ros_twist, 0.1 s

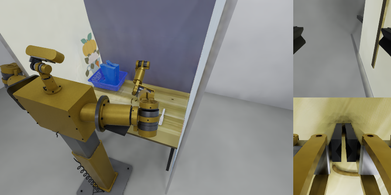R 540 -180 21, 0 0 -100, -88 -47 0, 5. L 344 487 164, -2 0 -100, 0 -100 0, 91. Camera -390 -581 995, 68 24 -69, 33 -94 0

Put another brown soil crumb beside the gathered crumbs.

right_twist: {linear: {x: 0.000, y: 0.000, z: 0.000}, angular: {x: 0.00, y: 0.00, z: 0.00}}
right_gripper: {position: 0.027}
left_twist: {linear: {x: 0.000, y: 0.000, z: 0.000}, angular: {x: 0.00, y: 0.00, z: 0.00}}
left_gripper: {position: 0.091}
